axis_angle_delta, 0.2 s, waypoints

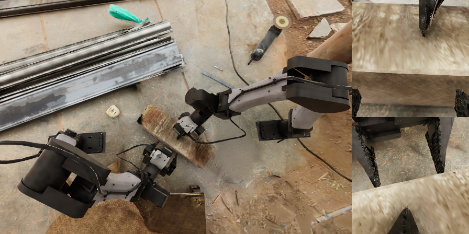R -1 16 139, -52 64 -57, 79 61 -5, 0. L -44 70 106, 68 -54 -49, -62 -79 0, 88. Camera -88 65 828, 24 -6 -97, -8 -100 4

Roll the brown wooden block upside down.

right position: 0.1 0.0 0.0; rotation: -0.90 -0.24 -0.37 0.1
left position: 0.0 0.0 0.0; rotation: 0.99 0.07 -0.07 0.1; gripper: 9.0
